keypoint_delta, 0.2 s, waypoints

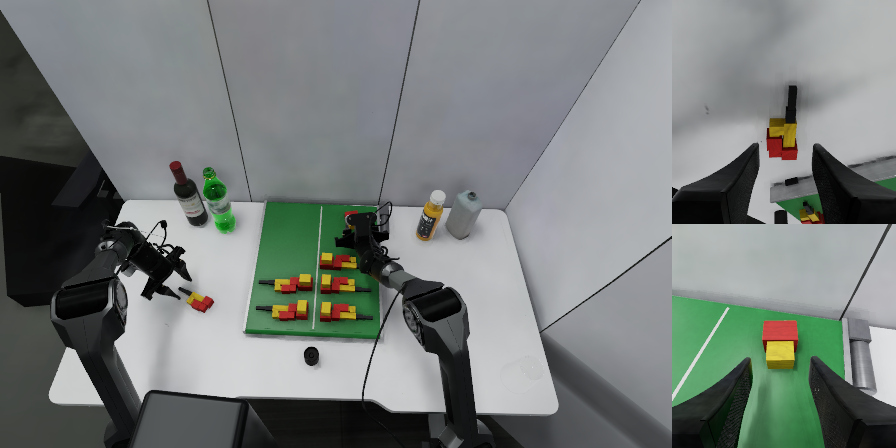R 84 950 645, -15 52 84, 98 0 18, 46. L -373 960 461, 34 93 -9, 42 -7 91, 46. Camera 1027, 2 82 57, 100 -3 0

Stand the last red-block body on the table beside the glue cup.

R497520520495495501504496503 L500500500498500496502500504
